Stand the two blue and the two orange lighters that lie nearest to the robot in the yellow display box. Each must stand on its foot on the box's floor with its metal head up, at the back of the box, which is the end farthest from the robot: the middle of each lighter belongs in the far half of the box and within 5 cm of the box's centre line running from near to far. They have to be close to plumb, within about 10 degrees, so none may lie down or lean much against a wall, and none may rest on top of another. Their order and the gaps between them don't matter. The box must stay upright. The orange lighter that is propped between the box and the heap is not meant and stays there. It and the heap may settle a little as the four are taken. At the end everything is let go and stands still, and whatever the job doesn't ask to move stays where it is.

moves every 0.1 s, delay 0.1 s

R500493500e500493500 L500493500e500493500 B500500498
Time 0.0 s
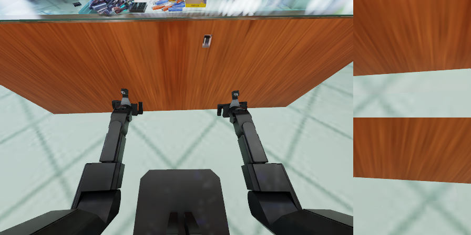C560 R572633352508555583599484501099e579606235 L433630353489553584599515504099e430606235

R502486499e501485500 L501487499e501486499
R502479499e501479499 L501480499e501479499
R501474499e500473500 L501474499e501474499
R500470499e500469500 L500469500e500469500
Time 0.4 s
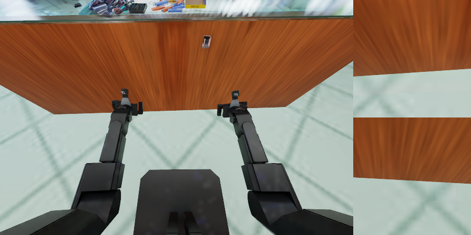C560 R571631348508555583599484502099e579604231 L432628349489553584599515504099e430604231

R500466499e500465500 L500465500e500465500
R500462500e500461499 L501462500e501462500
R500458501e500457500 L501458501e501458499
R501457501e500453500 L500458501e501454499
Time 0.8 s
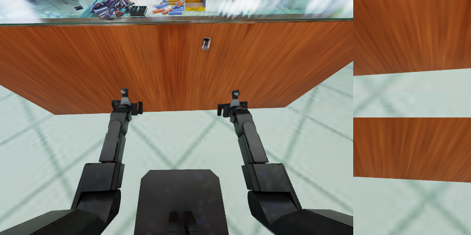C560 R577631348508556582599485501099e585605231 L439628349489554584599515503099e435605232

R502457501e500449499 L501459500e502450499
R502457501e499446499 L501459500e503446499
R501457501e497442499 L502459501e504443499
R501456502e496439499 L501458501e506439498
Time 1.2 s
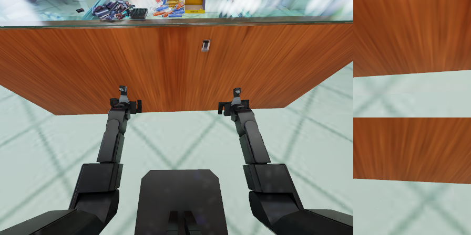C560 R573623348508557582599485501099e582601232 L434620349488554583599515504099e430601232

R502456502e495435499 L501458501e507436498
R502462502e494438499 L501464502e508439498
R502468503e493441499 L501471502e509442498
R502467502e493438499 L501469502e510438498
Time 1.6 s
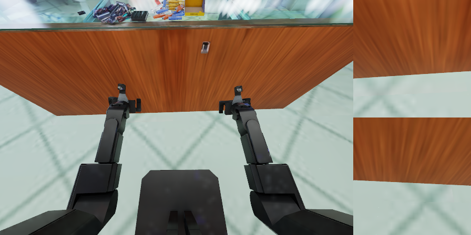C561 R575623343507556582599485502099e586604227 L436620342488553584599515505099e433603225

R502470502e493441499 L502472501e510441498
R502466502e493437499 L502468501e510437498
R502469502e493440499 L501471501e510440498
R502465502e493436499 L501467502e510436498
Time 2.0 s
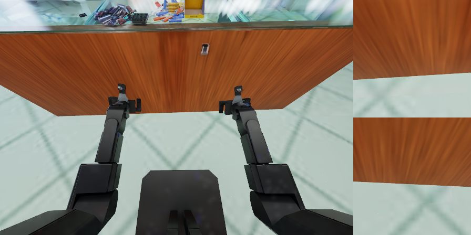C562 R571627344508556582599485501099e580607227 L432624345489554584599515503099e427607228

R502468502e493439499 L501470501e510439498
R502471502e493442499 L501472502e510442498
R502468502e493438499 L501469502e510438498
R502471501e493441499 L501472501e510441498
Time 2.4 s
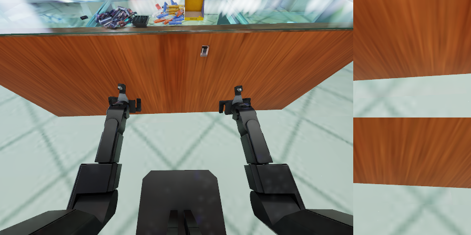C560 R576623350509556583599485500099e585604233 L438620352490553584599515503099e432604235

R502466502e493437499 L501467501e510437498
R502470501e493440499 L501471501e510440498
R502466502e492436499 L501467502e510436498
R502469502e492439499 L501470501e510439498
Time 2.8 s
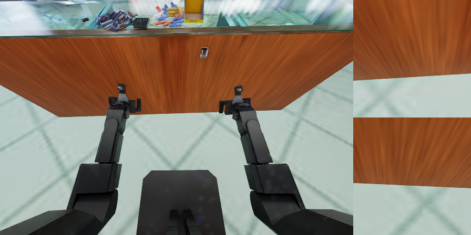C560 R572627347507556582599485502099e582608231 L433625347488554583599515504099e429608230

R502472502e492442499 L501473502e510442498
R502468502e492438499 L501469502e510438498
R503471501e493441499 L501472501e510441498
R502466502e493437499 L501468501e510437498
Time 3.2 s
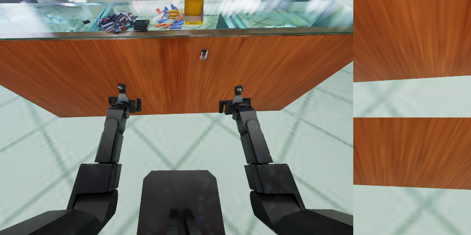C561 R573626340508556582599485500099e582606223 L435623342489553584599515503099e429606225

R502470501e492440499 L501471501e510440498
R502466502e492436499 L501467502e510436498
R502469502e493439499 L501470501e510439498
R502472502e493442499 L501473502e510442498
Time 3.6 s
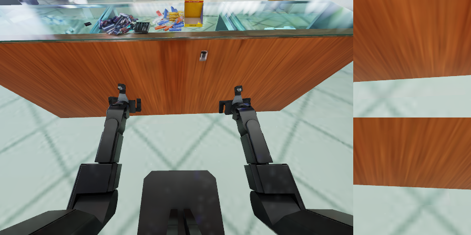C561 R573623347508556582599485501099e583603231 L435620349489554584599515503099e429603232

R502468502e492438499 L501469502e510438498
R502471501e493441499 L501472501e510441498
R502466502e492437499 L501468501e510437498
R502470501e492440499 L501471501e510440498
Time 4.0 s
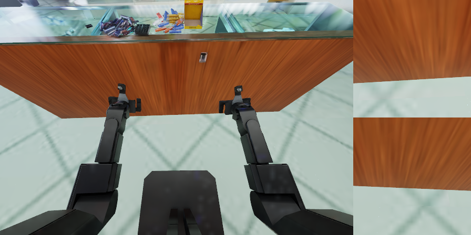C560 R573624345508556582599485501099e583605228 L434621346489553584599515504099e430604229

R502470502e492440499 L501472502e510441498
R503474502e493443499 L501475501e510444498
R502476502e492446499 L501477501e510447498
R503480501e493449499 L500481500e510450498
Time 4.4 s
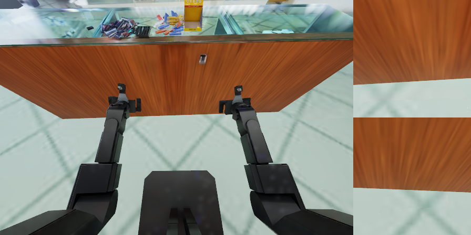C560 R570621349508555583599485501099e580601232 L432618350489553584599515503099e427601232

R502481500e493452499 L500483500e509453498
R502481500e493455499 L499484499e508455498
R501481500e493458499 L500484499e508458498
R501482500e493461499 L500484499e508461498
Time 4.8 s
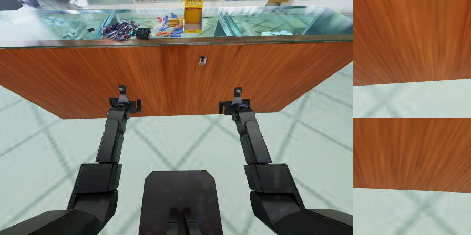C561 R573627346508556583599484502099e582604230 L433623346489553584599515504099e430604229

R500483500e494464499 L500484500e507464499
R499483500e494467499 L499483500e505466499
R499483499e494470499 L499483500e504469499
R499483499e495472499 L500482500e504472499
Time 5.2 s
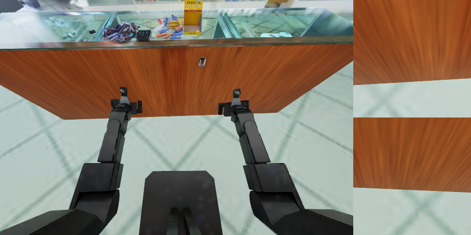C559 R578627354508555583599484501099e587602237 L438624354489553584599515504099e435602237

R500484499e497475499 L501483500e503475500
R500484499e498477499 L500483500e502477500
R500484500e499480499 L499483500e501480500
R500485500e499483499 L499485500e500483500
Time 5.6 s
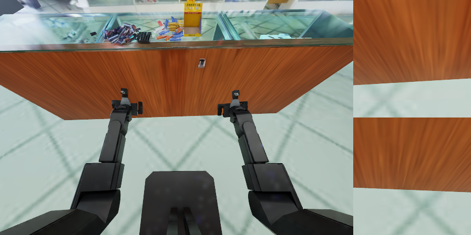C560 R576632347508556583599484501099e583606230 L436629348489553584599515503099e433606230

R500488500e499486499 L500488500e500486500
R500491500e499489499 L500490501e500489500
R499494500 L501494501
R499496500 L501496501
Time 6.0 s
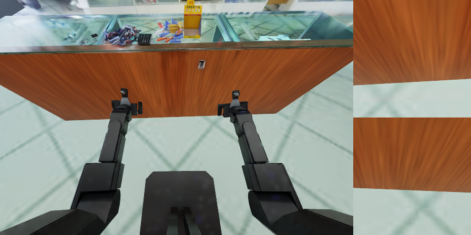C560 R574634347508556582599484501099e582608231 L434632348489553584599515504099e432608230

R499498500 L501498501
R499498500 L501498501
R499498500 L501498500
R499497500 L501498500
R499498500 L500498501
R499497501
R499498501
hold
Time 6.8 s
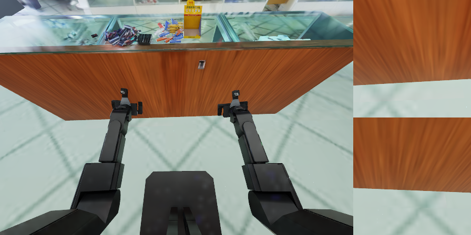C560 R574634348508556583599484501099e582608230 L434632348489553584599515504099e431608230

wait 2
R501490496502498501500 L496492496
R502481493503496502500 L491485493
R507462486506492504500 L481468485500505500500
R515451480509490504500 L470457479499509500500
R521440478511490502500 L463445477499514502500
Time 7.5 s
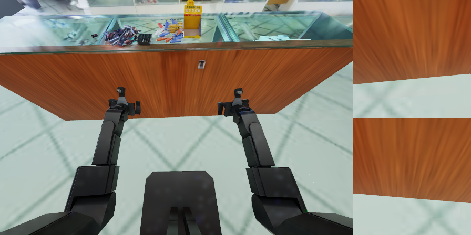C560 R572622344493549587599492513099e587607226 L431624343497556583599512495099e423605227

R515438478511489504500 L468442477498519501500
R507437480511488504500 L472442477497522501500
R508441481511489503500 L474445477496524501500
R504443482510489503500 L478447479496525502500
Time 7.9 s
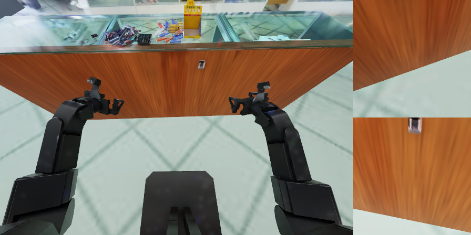C560 R573602337476536590596498526099e597603219 L424606334524561576594507465099e403594223

R503446483509489503500 L481448481495524502500
R499443483510488503500 L485446483495522501500
R498442483510489503500 L487446484496521501500
R497449485509490503500 L493455485496515502500
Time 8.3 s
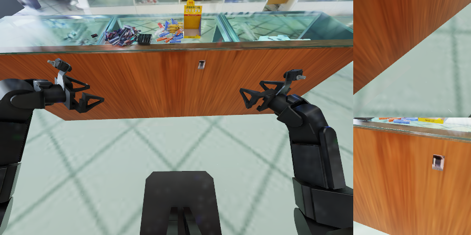C560 R572579330458520589590502543099e606598217 L421584324551564557574501433099e383574224

R496455488508491502500 L496462488497508502500
R498468493506494501500 L503472490499505501500
R499474496505496499500 L504481493500503502500
R500485499503498499500 L505488496e494486499
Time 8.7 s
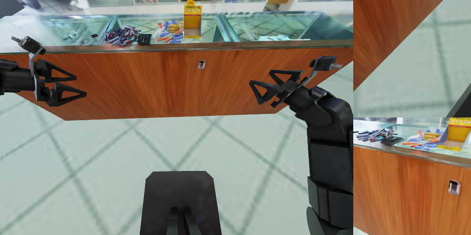C560 R569565326447509584585503553099e611594217 L419570319556567548566499425099e375560225

R502491500 L503494499e496489499
R503495501 L502497499
R504495501 L502497499
R503495501 L502497499
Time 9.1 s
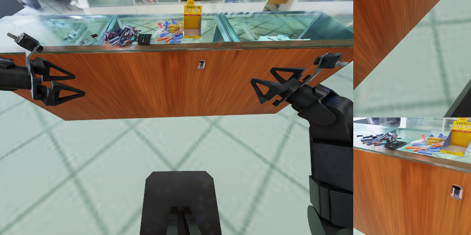C560 R569564325446508584584502554099e611594218 L419570319556568548566499424099e374557225

R504495501 L502497499
R503495501 L501497500
R502497501 L500498500
R500498500 L500498500
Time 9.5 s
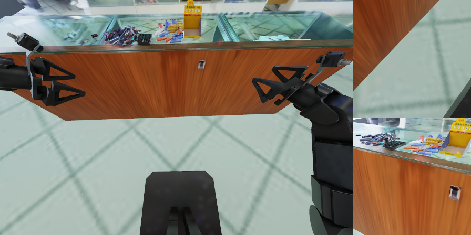C560 R570563326447508584584501554099e612593219 L420569319556568548565500424099e374557225

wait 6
B505498500
B510496500
B514495500
B518494500
B519493500
B520493500
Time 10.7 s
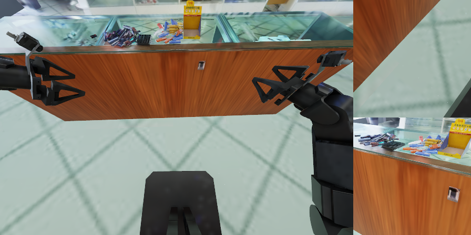C560 R566558328446508584584501554099e609589221 L416565321556568548565500424099e370553226

B520493500
B520493500
B520493500
B520493500
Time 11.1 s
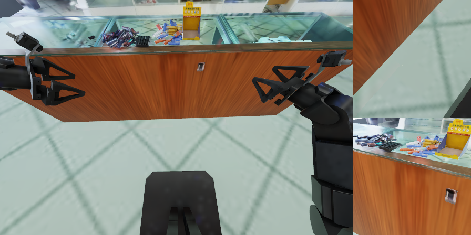C561 R570560327447508584585501553099e612591220 L420567321556568548565500424099e373555227

B520493500
B520493500
B520493500
B520493500
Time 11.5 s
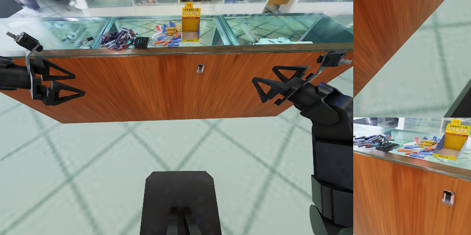C560 R569560331447508584585501553099e611591223 L419566325556568548565500424099e372554231

B519493499
B519493500
B519493500
B520493500
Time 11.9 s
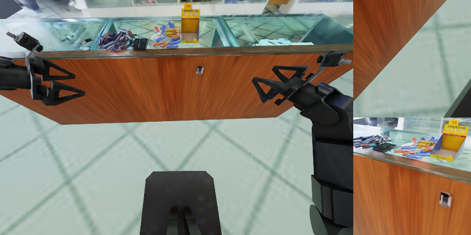C561 R570560325447508584585501553099e612591218 L420567319556568548565500424099e373555225

B520493500
B520493500
B520493500
B520493500
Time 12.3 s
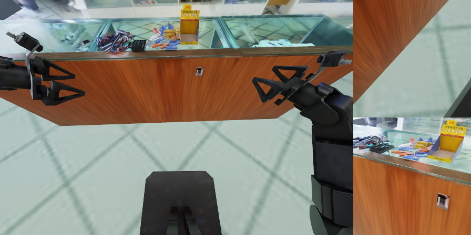C560 R570559328446508584584501554099e613589220 L420565321556568548565500424099e374553227

B520493499
B520492500
B520492500
B520493500
